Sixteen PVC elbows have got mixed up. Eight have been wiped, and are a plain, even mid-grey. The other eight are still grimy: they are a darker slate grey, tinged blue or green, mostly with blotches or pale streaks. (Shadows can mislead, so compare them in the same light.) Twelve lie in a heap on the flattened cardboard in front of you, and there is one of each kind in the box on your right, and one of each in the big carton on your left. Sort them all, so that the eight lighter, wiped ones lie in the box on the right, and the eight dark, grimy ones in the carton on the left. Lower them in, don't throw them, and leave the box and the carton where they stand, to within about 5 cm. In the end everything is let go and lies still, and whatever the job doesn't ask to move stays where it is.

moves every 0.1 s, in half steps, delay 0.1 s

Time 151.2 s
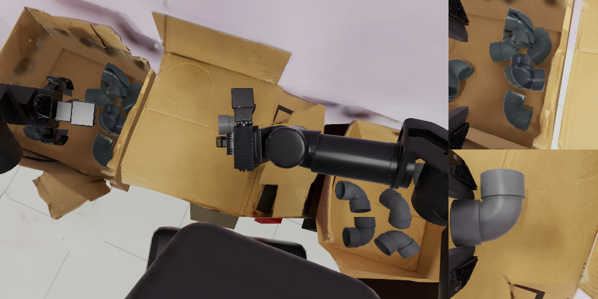C576 R509707307500594534600499502058e584615259 L399682317491596528488527404082e370586231

R554426487505494503490e575472471
R552436486507492502490e569476466
R554450485507494502490
R554460485507494502490
R556466486507494502490
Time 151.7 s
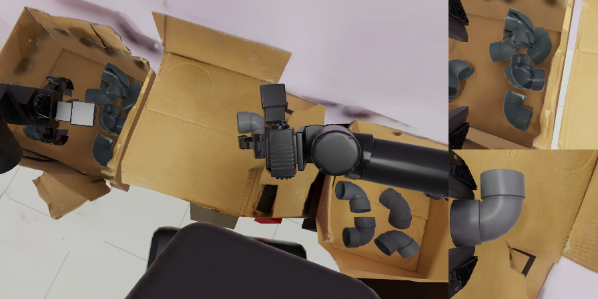C576 R523692303497592539600500507058e602607252 L399682317491596528488527404082e370586231

R558470484507494502490
R560472485506494500490
R560474483504494501490
R562476483507494502490
R564480482507494502490e547480431
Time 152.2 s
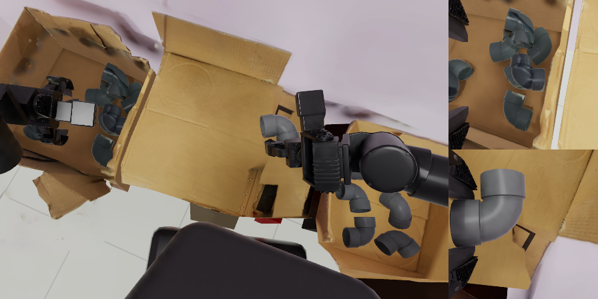C576 R539685299493590543599501512058e616600239 L399682317491596528488527404082e370586231

R563482480506494500490e542480428
R562482483506496500490
R563482480505496503490
R564482482507494502490
R567482486508494500490
